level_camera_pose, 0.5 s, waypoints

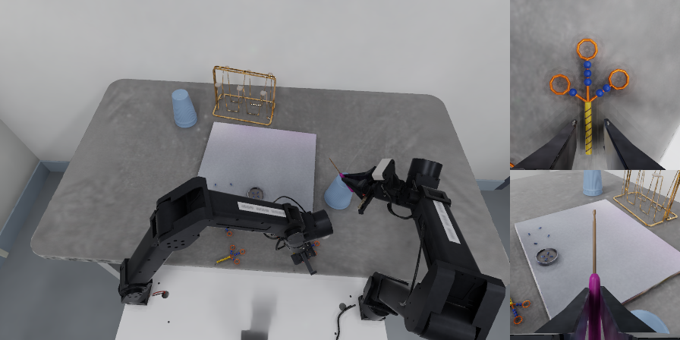R 254 667 433, -72 40 56, 61 1 79, 8. L 142 841 299, 23 97 9, 37 0 -93, 19. Camera 853, 1 82 57, 100 -2 0
R564667358428540556561501579008 L536710325523597509537500407019

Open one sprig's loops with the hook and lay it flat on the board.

R564667358428541556561501579000 L535711325523597509537500407000
